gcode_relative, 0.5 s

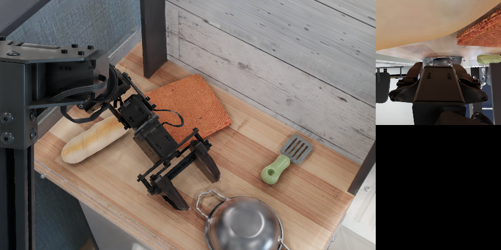R 275 22 33, -12 -89 -44, 99 -16 4, 50. Camera 25 -153 627, 44 33 -83, 60 -80 0

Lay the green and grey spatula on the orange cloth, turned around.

G91 G1 X16.8 Y-5.9 Z2.5 A9.7 B-6.8 C-16.1 S50.2
